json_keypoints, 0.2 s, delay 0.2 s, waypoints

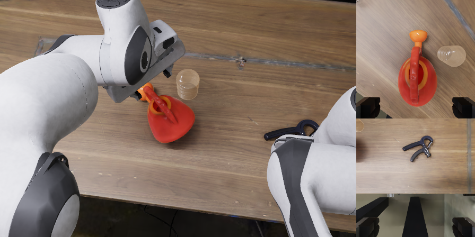R 332 -250 325, 1 -2 -100, 0 -100 2, 78. L 532 110 224, -6 -20 -98, 72 -69 10, 76. Camera 25 -15 1135, 42 5 -91, 13 -99 0
{"right": {"points": [330.4, -248.2, 444.8, 332.2, -201.4, 324.0, 332.0, -299.0, 325.7]}, "left": {"points": [539.6, 134.3, 341.6, 566.8, 76.6, 229.1, 497.8, 143.4, 219.5]}}

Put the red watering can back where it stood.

{"left": {"points": [573.7, 176.0, 320.7, 591.5, 103.1, 215.0, 522.7, 171.6, 201.6]}}
